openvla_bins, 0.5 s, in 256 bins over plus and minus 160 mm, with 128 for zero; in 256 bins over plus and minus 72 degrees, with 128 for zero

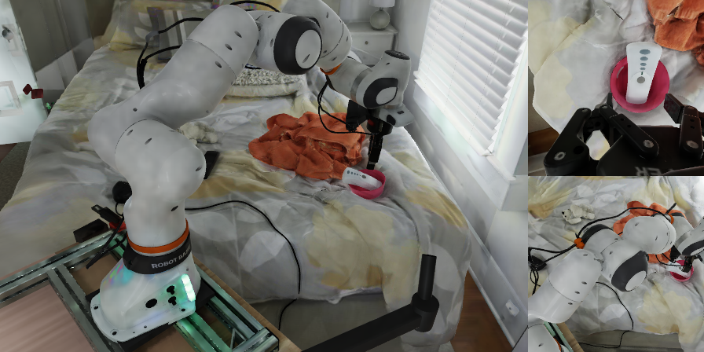R 330 -47 1355, -6 79 61, 23 -59 78, 72. Camera 825, 0 -84 -55

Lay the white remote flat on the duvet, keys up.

128 128 128 128 128 128 209
